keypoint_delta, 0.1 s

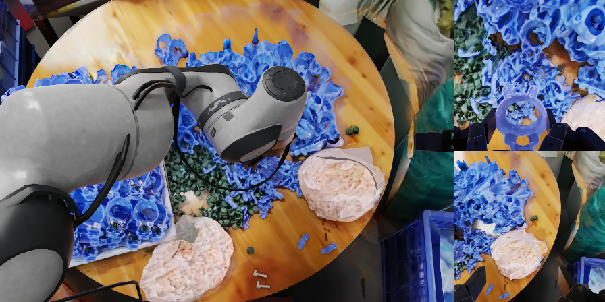R 366 555 295, -3 88 48, 100 2 4, 88. L 91 817 380, 1 100 9, 88 -5 46, 61. Camera 965, 0 90 44, 100 0 0

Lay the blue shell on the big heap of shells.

L500481590468503468536498514
